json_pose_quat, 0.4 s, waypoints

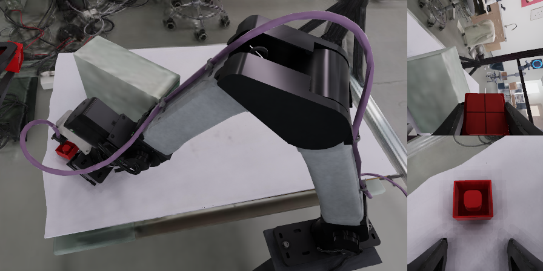R 259 127 14, 41 53 -74, 80 -60 0, 52. L 297 184 255, 82 -54 -17, -1 -32 95, 30. Camera -80 8 569, 53 -21 -82, -21 -97 11
{"right": {"position": [0.259, 0.127, 0.014], "rotation": [0.159, -0.835, -0.416, -0.323], "gripper": 0.052}, "left": {"position": [0.297, 0.184, 0.255], "rotation": [0.519, 0.718, 0.267, 0.379], "gripper": 0.030}}

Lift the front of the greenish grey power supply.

{"right": {"position": [0.260, 0.067, 0.173], "rotation": [0.155, -0.840, -0.411, -0.319], "gripper": 0.090}, "left": {"gripper": 0.014}}
